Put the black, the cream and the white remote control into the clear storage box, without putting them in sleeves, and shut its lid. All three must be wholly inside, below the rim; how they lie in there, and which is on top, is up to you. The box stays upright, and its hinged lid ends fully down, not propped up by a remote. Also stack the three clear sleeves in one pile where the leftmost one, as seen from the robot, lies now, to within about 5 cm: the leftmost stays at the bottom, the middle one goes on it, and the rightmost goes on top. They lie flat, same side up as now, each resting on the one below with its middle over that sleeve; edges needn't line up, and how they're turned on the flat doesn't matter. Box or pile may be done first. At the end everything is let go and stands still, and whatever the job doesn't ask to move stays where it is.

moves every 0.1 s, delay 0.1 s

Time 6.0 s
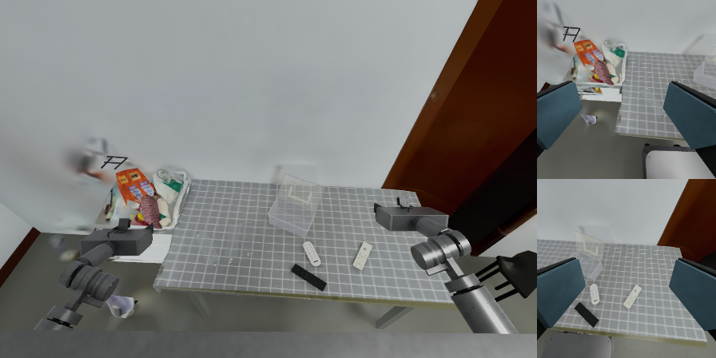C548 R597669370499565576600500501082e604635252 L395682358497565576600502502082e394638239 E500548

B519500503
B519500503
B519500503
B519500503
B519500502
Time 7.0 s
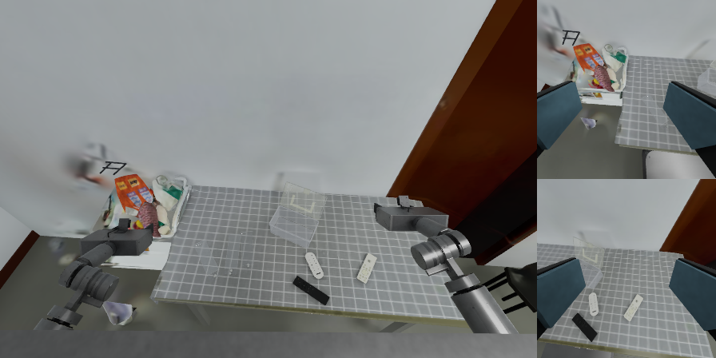C549 R597671369498565576600500502082e605637252 L395684356496565576600502503082e395640238 E500548

B519500502
B519500502
B519500502
B519500503
B519500503
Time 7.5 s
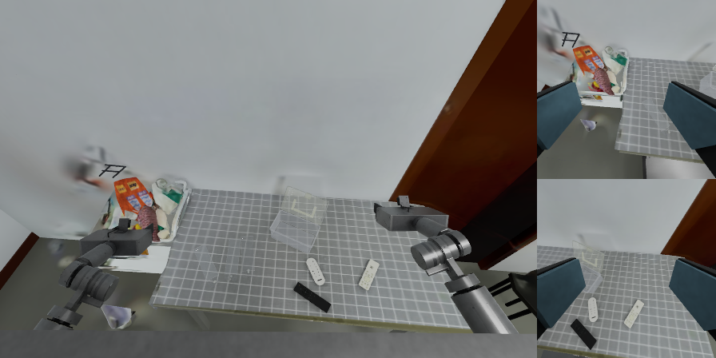C549 R598670371498565576600500502082e606636254 L397682359497565576600502503082e396639240 E500548

B519500503
B519500503
B519500503
B519500502
B519500502
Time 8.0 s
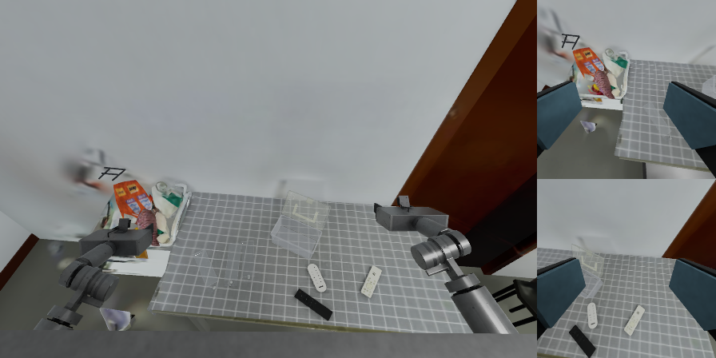C548 R599666373498565576600500502082e607632256 L397679359496565576600502503082e397635241 E500548

B519500502
B519500503
B519500503
B519500503
B519500503
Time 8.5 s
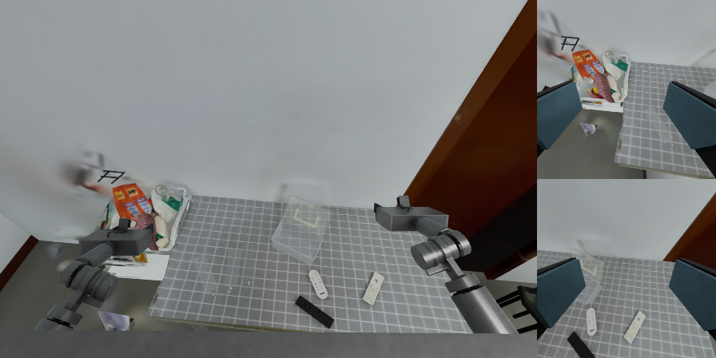C548 R597668372499565576600500501082e604633254 L395680360497565576600502502082e394636241 E500548

B519501502
B519501502
B519500503
B519500503
B519500503
